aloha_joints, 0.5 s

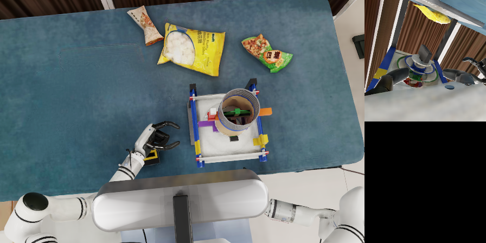R joints 23 -87 -21 -69 -129 83 -132, 247 -185 111, 99 14 8, -10 92 -37, 53, tips 0 93 128, -12 138 148, -18 69 92, -34 75 80, -50 77 69. L joints -51 -99 -6 -87 56 52 -54, 382 -11 131, 0 -97 24, 92 -9 -38, 49, tips 0 91 126, 16 135 147, 21 69 88, 37 74 78, 53 78 69. Camera 199 -6 1119, 22 -3 -97, -11 -99 0
[-0.895, -1.723, -0.106, -1.524, 0.970, 0.909, -0.939, 0.48, 0.000, 0.091, 0.126, 0.016, 0.135, 0.147, 0.021, 0.069, 0.088, 0.037, 0.074, 0.078, 0.053, 0.078, 0.069, 0.394, -1.519, -0.367, -1.196, -2.251, 1.447, -2.301, 0.50, 0.000, 0.093, 0.128, -0.012, 0.138, 0.148, -0.018, 0.069, 0.092, -0.034, 0.075, 0.080, -0.050, 0.077, 0.069]

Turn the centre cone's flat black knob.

done
